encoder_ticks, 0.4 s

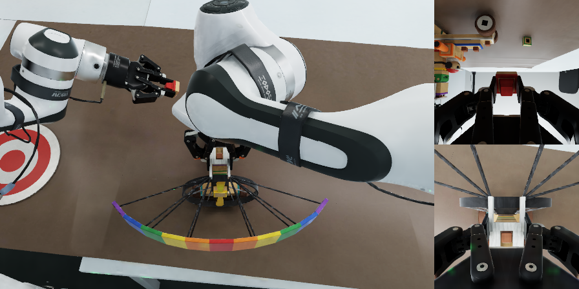R joints 23 6 27 -103 8 101 -137, 314 40 206, -25 -2 -97, -12 99 1, 44. L joints -20 0 10 -130 -72 116 -57, 528 186 176, 10 -87 -49, 99 11 1, 31. Camera -7 8 859, 49 6 -87, 10 -99 -1
2312,2117,2355,875,2143,3192,494,44,1826,2044,2164,571,1225,3366,1402,31

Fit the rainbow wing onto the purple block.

2317,2097,2356,845,2131,3222,500,4,1826,2044,2164,571,1225,3366,1402,1
